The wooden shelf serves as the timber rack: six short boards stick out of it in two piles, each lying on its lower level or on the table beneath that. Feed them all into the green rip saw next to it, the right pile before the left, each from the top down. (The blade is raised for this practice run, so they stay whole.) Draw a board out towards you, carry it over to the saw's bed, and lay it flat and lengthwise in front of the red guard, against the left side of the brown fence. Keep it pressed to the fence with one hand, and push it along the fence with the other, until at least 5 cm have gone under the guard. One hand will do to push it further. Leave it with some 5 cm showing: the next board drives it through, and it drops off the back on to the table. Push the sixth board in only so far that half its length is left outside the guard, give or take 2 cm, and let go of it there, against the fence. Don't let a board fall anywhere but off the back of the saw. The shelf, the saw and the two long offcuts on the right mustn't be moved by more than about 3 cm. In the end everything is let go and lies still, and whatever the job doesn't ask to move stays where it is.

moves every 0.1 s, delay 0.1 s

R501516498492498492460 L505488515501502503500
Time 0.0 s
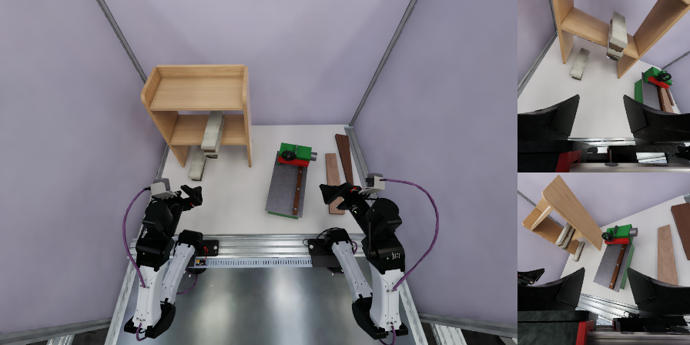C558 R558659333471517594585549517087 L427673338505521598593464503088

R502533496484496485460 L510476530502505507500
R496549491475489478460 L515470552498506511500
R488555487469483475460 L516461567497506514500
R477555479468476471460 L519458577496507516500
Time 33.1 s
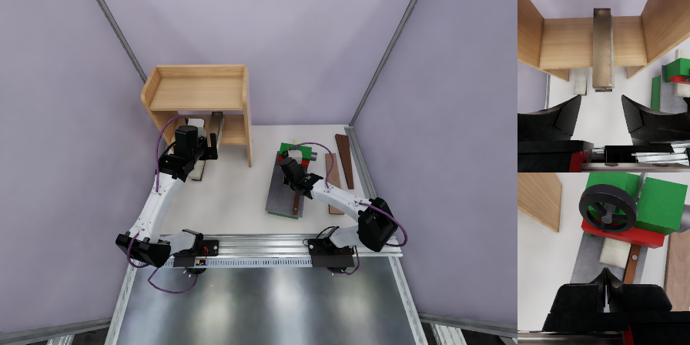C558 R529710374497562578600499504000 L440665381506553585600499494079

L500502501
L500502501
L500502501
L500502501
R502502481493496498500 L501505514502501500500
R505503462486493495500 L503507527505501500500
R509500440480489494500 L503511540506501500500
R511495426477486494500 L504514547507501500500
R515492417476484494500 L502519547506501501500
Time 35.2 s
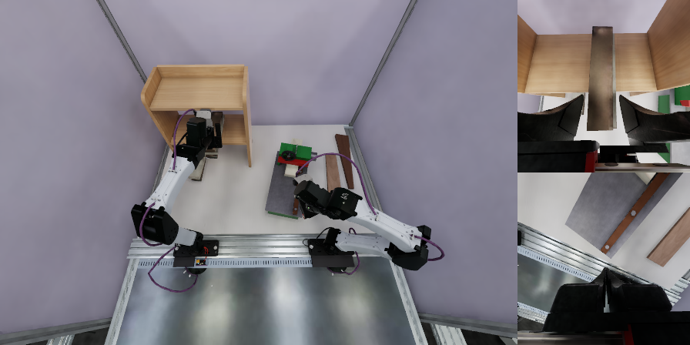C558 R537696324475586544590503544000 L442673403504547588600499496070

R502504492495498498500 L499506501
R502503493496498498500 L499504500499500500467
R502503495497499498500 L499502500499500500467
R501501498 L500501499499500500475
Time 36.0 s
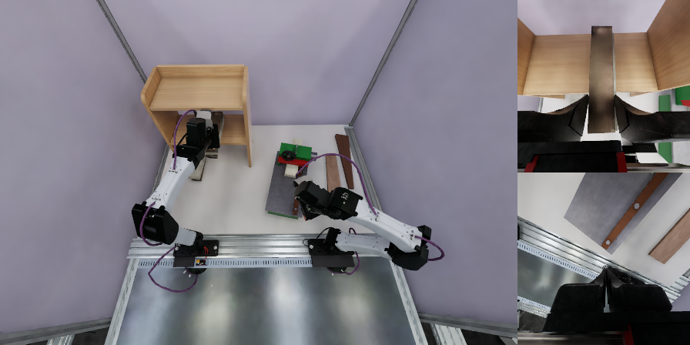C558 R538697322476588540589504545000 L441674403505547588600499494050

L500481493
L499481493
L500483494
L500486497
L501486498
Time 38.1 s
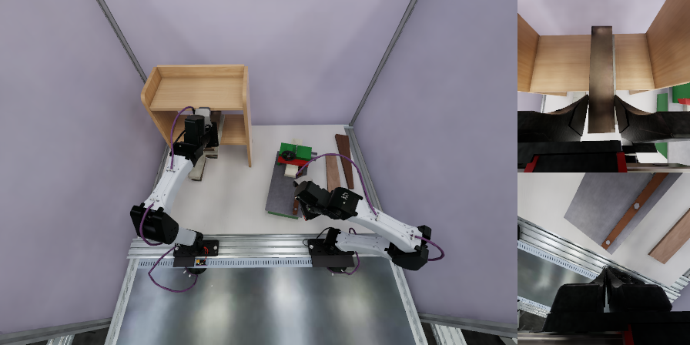C558 R538697322476588540589504545000 L441671402504549587600499495050

L500497500
L500498500
hold
hold
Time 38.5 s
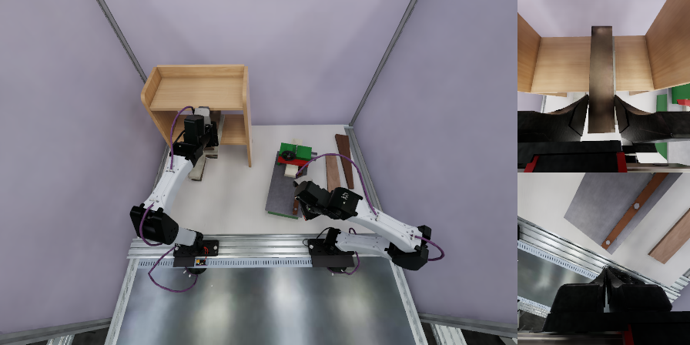C558 R538697322476588540589504545000 L441670402504548588600499496050

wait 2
L502504484498496501490
L503506469497492501490
L510506450497490502490
L513511436496489502490
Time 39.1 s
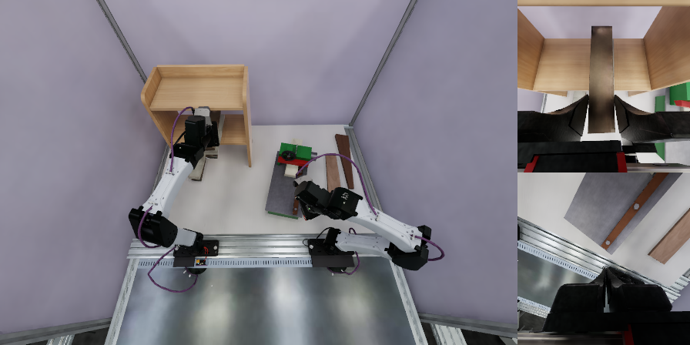C558 R538697322476588541589504545000 L443667398502545589600499498050

L516520429495490502490
L518527428495491503490
L522540428494494503490
L526547430494496504490
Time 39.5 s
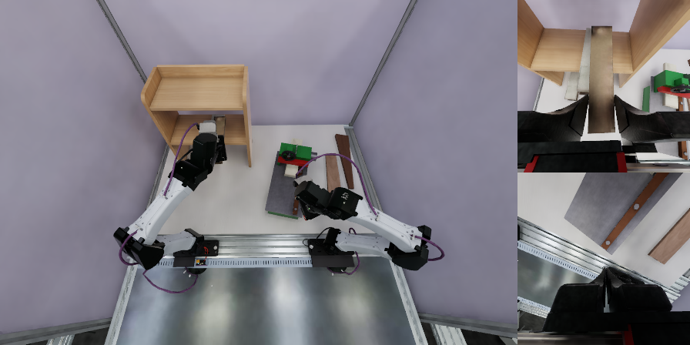C558 R538697322476588541589504545000 L453664377503541591600495499050

L536556437495500503490
L545559444496504503490
L553563450497507503490
L557562454498510504490
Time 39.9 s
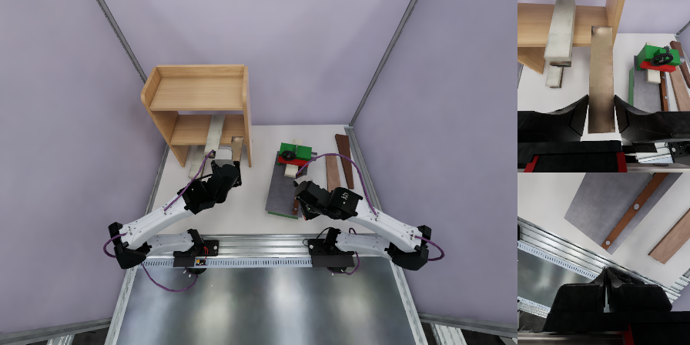C558 R538697322476588541589504545000 L470675356514541590599492488050

L561562459499511504490
L564561461500512503490
L563561465501511503490
L561560468501510504490
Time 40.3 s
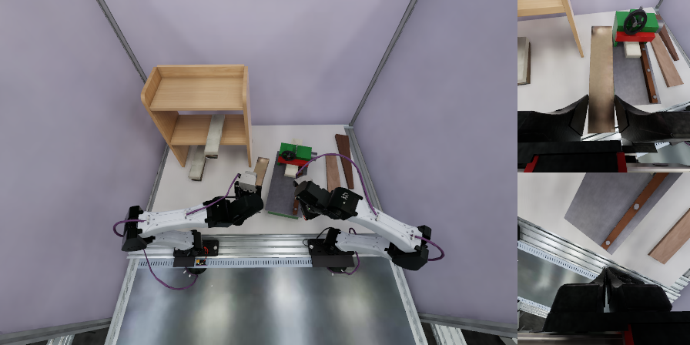C558 R538697322475588541589504545000 L492690341531543585595492470050

L553554478502507505490
L546549487502505506490
L530539498503502506490
L520529505503500506490
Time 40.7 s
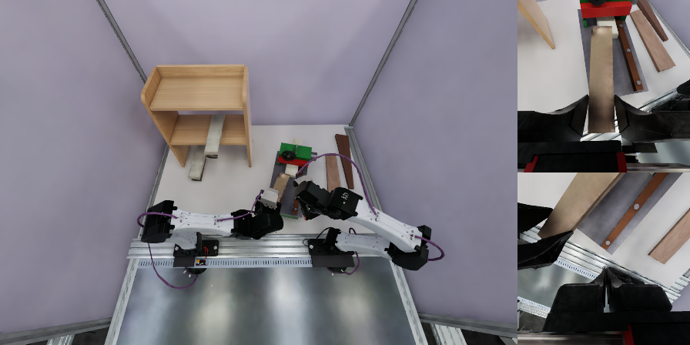C558 R538697322475588541589504545000 L510705332539545580591493460050

L510518506503500506490
L504511506502500507490
R493502496501499504500 L499505505501504508518
R485503492503498508500 L496501503500508509518
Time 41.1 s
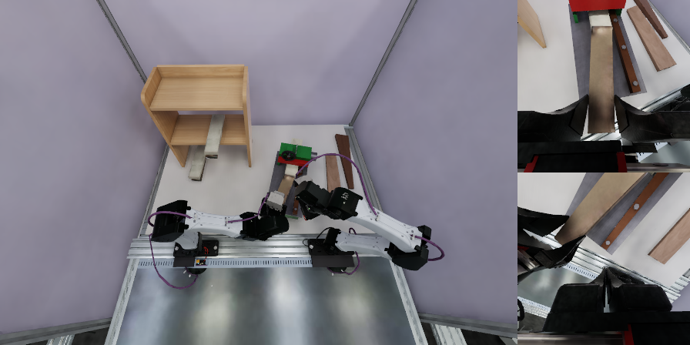C558 R538697322475588541589504545000 L515709333540544580591493458050

R477505484502497512500 L498494508498517506516
R474508478500497513500 L498486514496524503500
R471513475497499512500 L495492525496529505490
R468518474495501510500 L492508530497534509490
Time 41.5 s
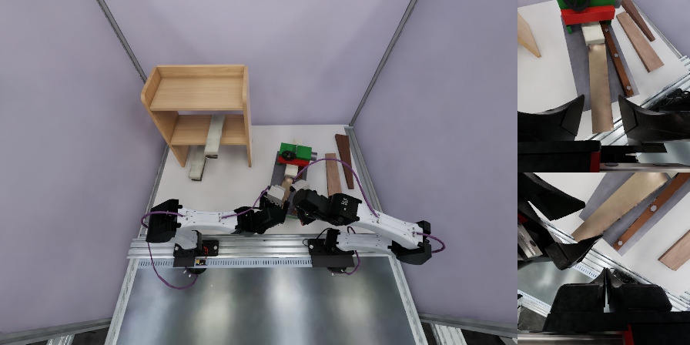C558 R532697317465584540585511551000 L516701337551543575585488449066

R466528475493505504500 L493532529500538516460
R465534476491508500500 L494548525501541521460
R466541482491512495500 L499545520503540519460
R470545488492514493500 L505538518505537516475
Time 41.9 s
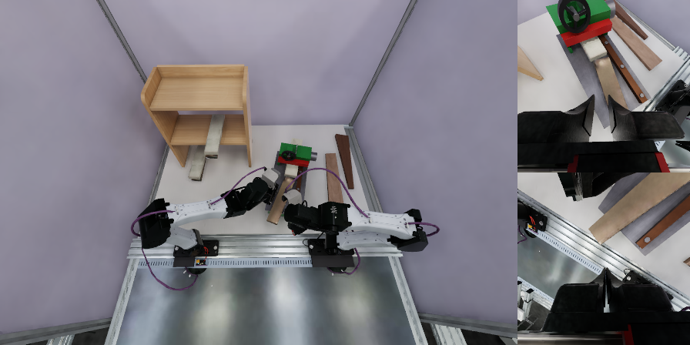C558 R522703309461585535584518551000 L513700351565545561571493430020

R483531497496513497500 L504540510501528514484
R494517503499511501500 L501539504498518512500
R501504504500508504500 L501530498497512509500
R503502503501505503500 L501522497497508507500
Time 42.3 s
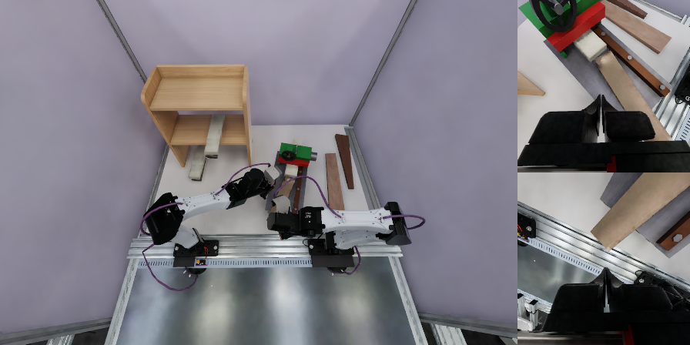C558 R515713307469589534590515541000 L513708357572550548555501417000

R505504502500503500500 L500517497497506505500
R507505502 L499516498497504505500
R507506501 L499517499497503505500
R507506501 L499517499497503505500
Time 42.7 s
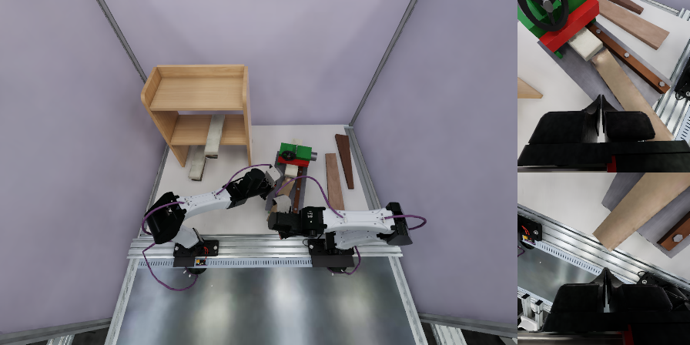C558 R514712307468588535590517540000 L513709356573551545552501414000

R506505500 L498516499497502505500
R505504501 L498511498498502504500
R503501500 L498505498
R503500500 L498502498
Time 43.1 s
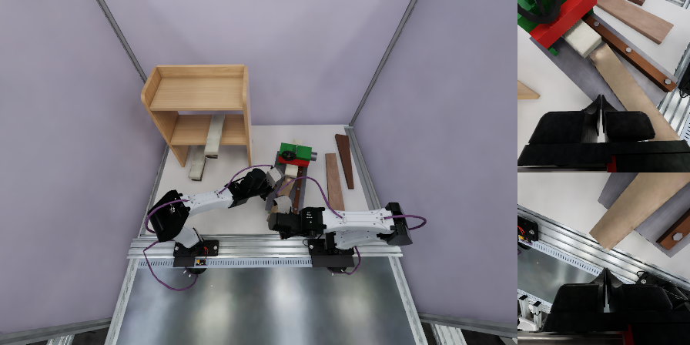C558 R516713307469588535591516539000 L513712356572554543550501413000

R502500500 L498502498
R502500500 L498503499
R502501500 L498502499
R502501500
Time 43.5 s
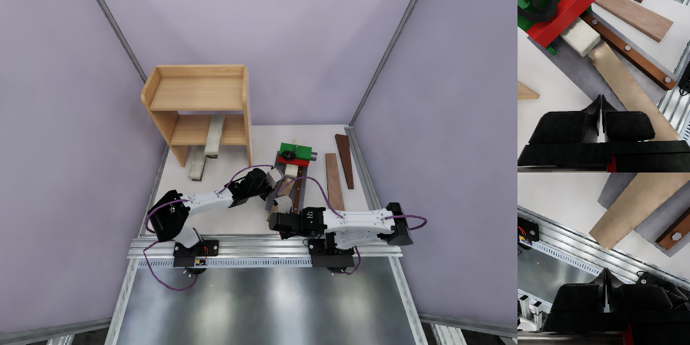C558 R516713307469588535591517539000 L513713356572555542549501413000

R502501500
hold
hold
hold
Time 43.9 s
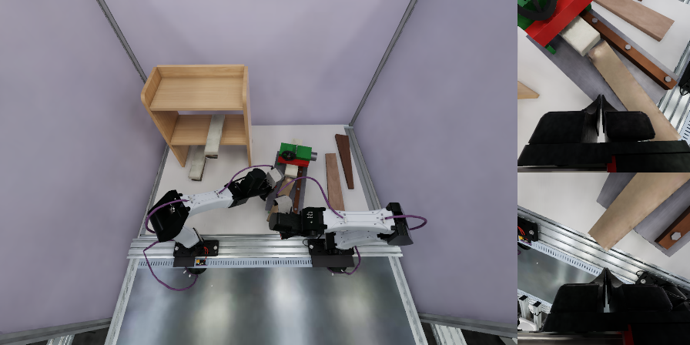C558 R516713307469588535591516539000 L513713355572556541549501413000

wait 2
R500503501501500499500 L511502503
R500505503502499498500 L522505505
R500507503503499497500 L530505501499501499500
R498508502503499497500 L533503495498502497500
R497507502503498498500 L529498488498502495500
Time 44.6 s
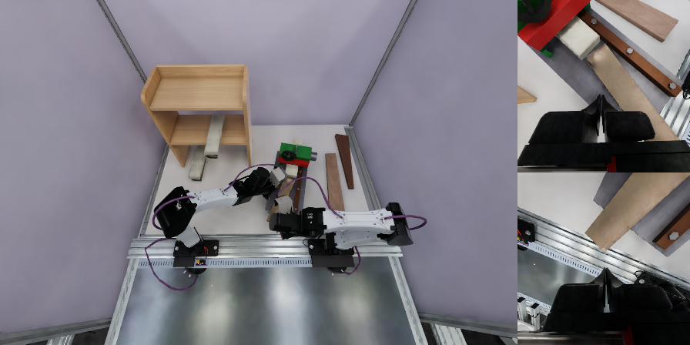C558 R517714308471589536591514538000 L517715357571557541549501413000

R496506501503498499500 L523498486498502495500
R495503501502498500500 L517497490499501496500
R494501500502498501500 L513497493499501496500
R493500499 L511497495499500497500
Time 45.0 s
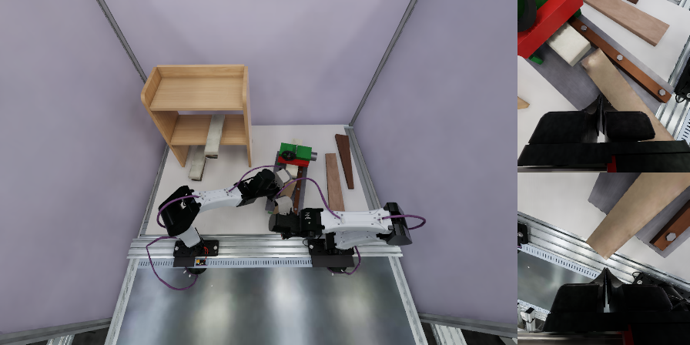C558 R518716309474589538592511538000 L521715355573556539548500412000

R493501499 L510497496499500497500
R494501499 L510497496500500497500
R496501500 L509497496
R501500513503503499500 L512497500499502496500
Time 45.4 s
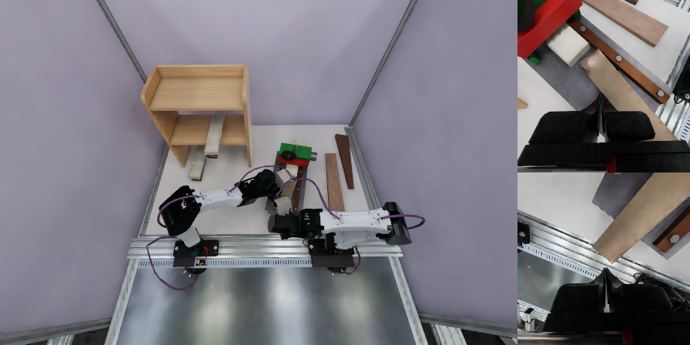C558 R517716308472588538591512539000 L522715354573556539548499412000

R506500526506508498500 L514496504497503495500
R508500531507509498500 L512496510497503496500
R509498531508509498500 L508497513498502496500
R500500500500500500500 L500500500500500500500
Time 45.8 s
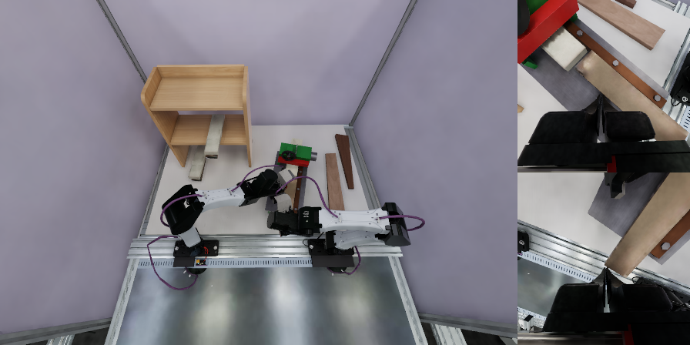C558 R517716313475587543593509536000 L525715355574556538547497412000

R500500500500500500500 L500500500
L499501495
L499501495
R501499499 L496500494
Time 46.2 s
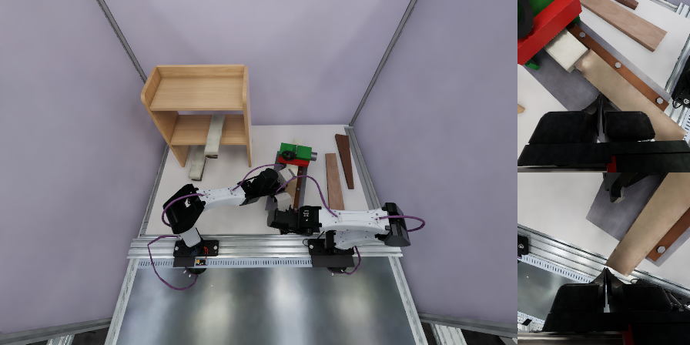C558 R517716314475586544593509536000 L525715356573555539548497413000

R501498497 L494499492
R501497494 L492498490
R501495493 L490498488
R501494491 L488497486
R502494494 L488497486
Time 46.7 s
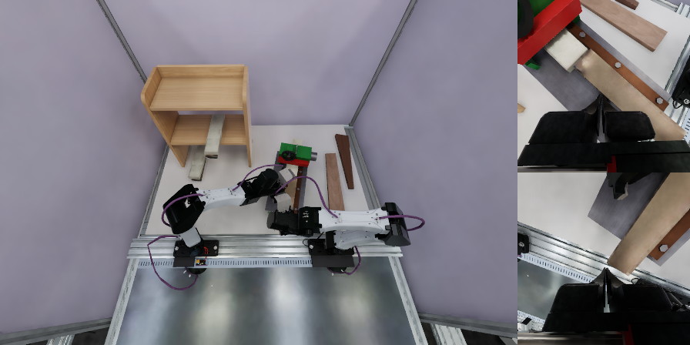C558 R517716313474586544593509537000 L525715355573555539548498413000

R502493497 L489498489
R501493499 L490500492
R500492500 L490502493
R500492500 L490503493
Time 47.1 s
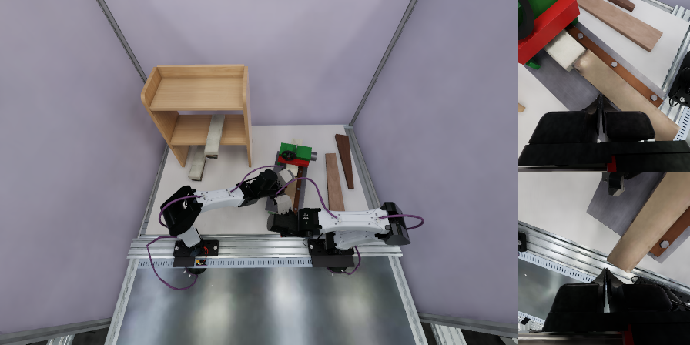C558 R517716312475586544593508537000 L525713354574554539548498412000

R500492500 L490503493
R499493500 L491502494
R499495500 L493501497
R500498500 L496502498
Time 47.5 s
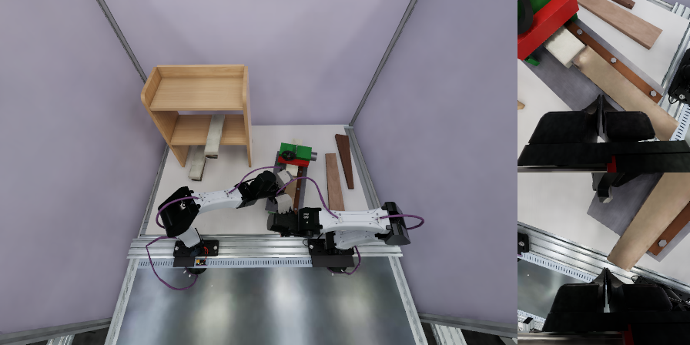C558 R517715312475586544593509535000 L523713353574555539548498412000

L497504499
L498505500
L499503500
L499502501
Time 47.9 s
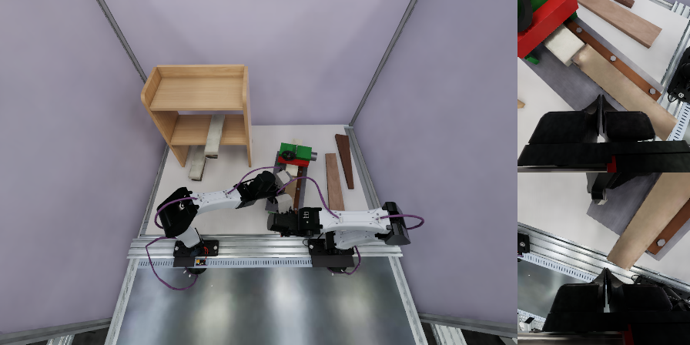C558 R517715312476586544593509535000 L522714352574555538548497412000

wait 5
R499501501 L504498509501500499500
R500503502500498499500 L508496516502500498500
R500504502498498499500 L511496515501500497500
R500506502497498499500 L513496515501501497500
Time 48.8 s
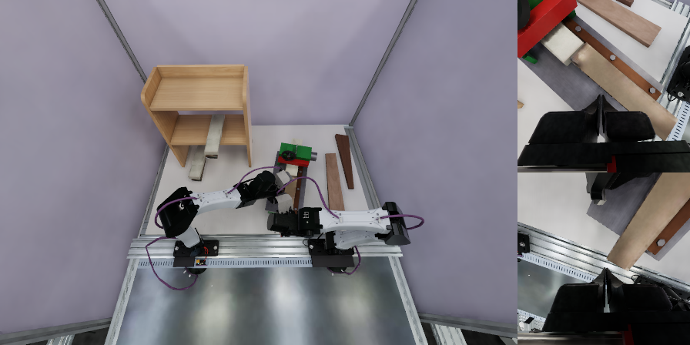C558 R517715312476586544593508535000 L522714352574556537547497412000

R499506501496499500500 L514492512502501496500
R499506500496499500500 L512492509503501496500
R499506499497499500500 L510492508503501497500
R500506498497499499500 L509492508503501497500
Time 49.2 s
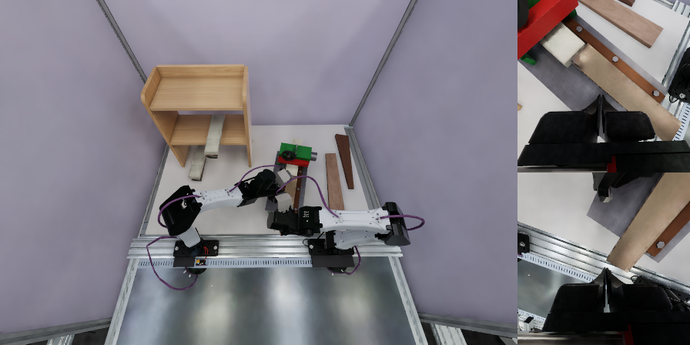C558 R517715313475587544593509535000 L523715354574556537547496412000

R500506498497499499500 L509492509503500497500
R500506498497499499500 L509492509503500497500
R501505505500499499500 L510493512503500497500
R503504511502498498500 L509494514502500498500
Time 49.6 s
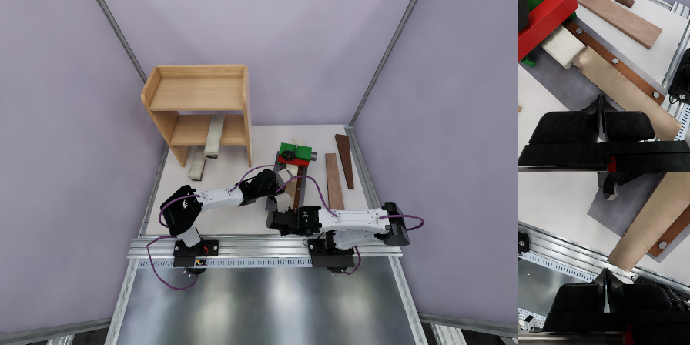C558 R517715313475587542593509536000 L524715354575555537546496412000

R505503514505497497500 L507495515
R505502514506495495500 L506495514502501498500
R505502513505495496500 L507496512
R505501515504496496500 L507496511500502497500
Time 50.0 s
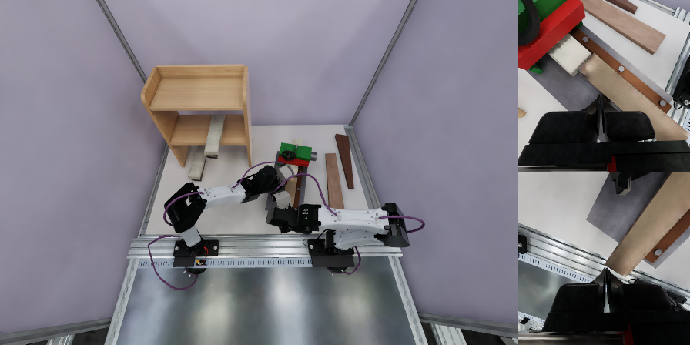C558 R517715315475587543592507539000 L526714359575554538547496412000

R506501520504499497500 L509496512499503497500
R507501522504501498500 L510495511498503496500
R508501525504503498500 L510494511498503496500
R508501526504504499500 L510494509497503495500
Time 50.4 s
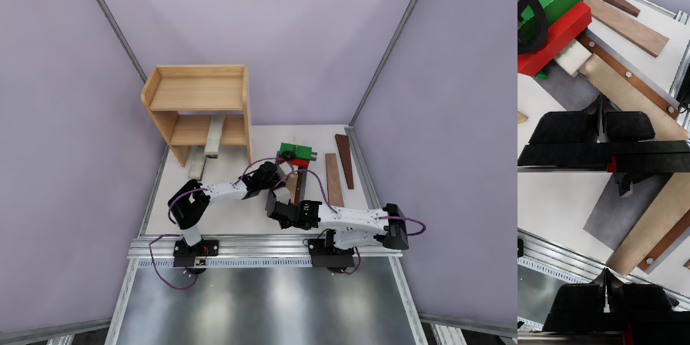C558 R518715320476586545592505539000 L527715364576553537547495412000

R509501528505506499500 L510494508497503495500
R509501529506507499500 L510494507498503496500
R510501530508509499500 L510495507500502497500
R512500532509511499500 L509494507502502498500
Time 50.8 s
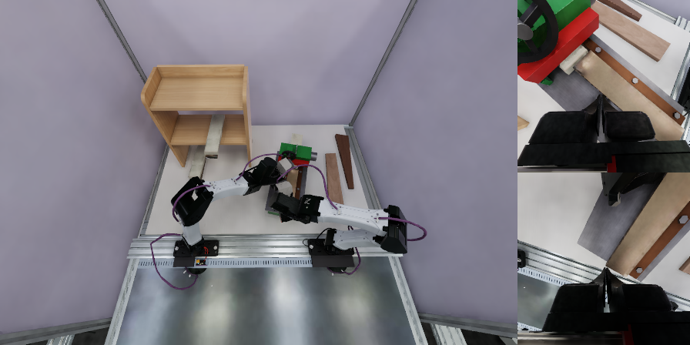C558 R519714327477585548594506534000 L528715368577553536546492412000

R514499535513512498500 L508494507503502498500
R515498539517512496500 L508495509504502499500
R516498542520512495500 L508495509503502499500
R518498546523512494500 L510494510503502498500
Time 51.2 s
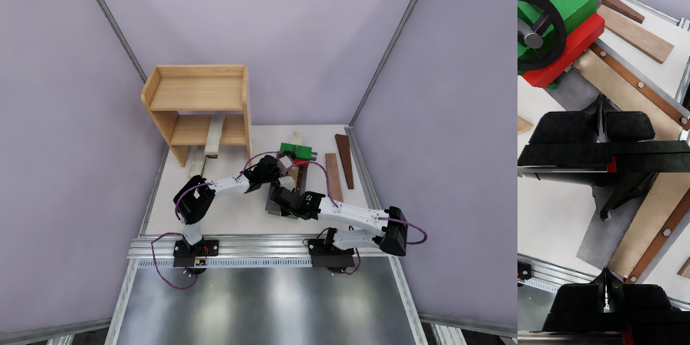C558 R519712335478580555596507528000 L528715371577552537547494412000

R519499547523512495500 L509494510501503497500
R515498545521510496500 L510494510499505495500
R514498545519509499500 L504492508496506495500
R514499545518509500500 L499491505493507494500
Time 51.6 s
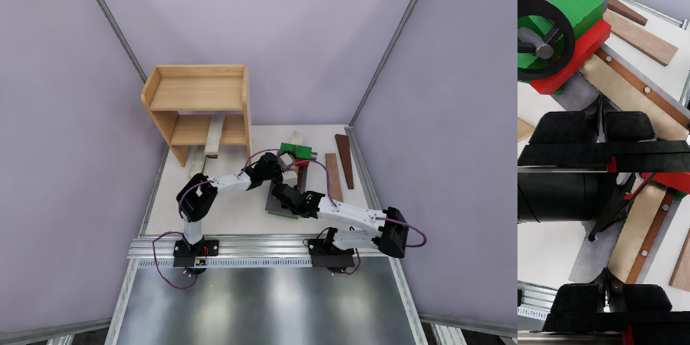C558 R522712347485569571598501519000 L529715375578551537546494411000

R513500545516508502500 L481493500492504500500
R513500545514506503500 L464498497490501507500
R514501546512505502500 L448498491491495514500
R514502545510503500500 L437491486493491518500
